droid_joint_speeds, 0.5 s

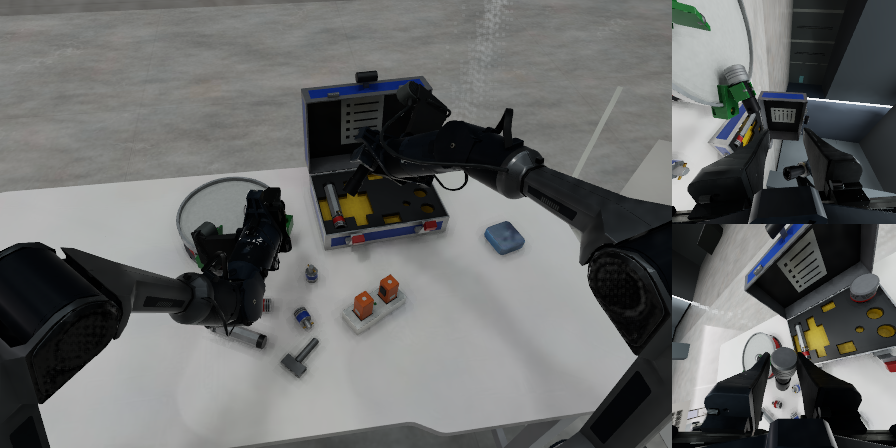R joints 19 99 -76 25 25 21, 454 -107 217, 63 43 -64, -11 -77 -62, 32. L joints -45 109 -48 -35 -53 -78, 415 50 167, 95 -26 -17, 20 8 98, 42. Camera -107 13 723, 65 -8 -76, -10 -99 2

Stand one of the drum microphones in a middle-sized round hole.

[-0.06, -0.04, 0.32, -0.75, -0.51, 0.08, 1.00, -0.10, 0.16, -0.27, -0.66, 0.15, 0.08, 0.52]
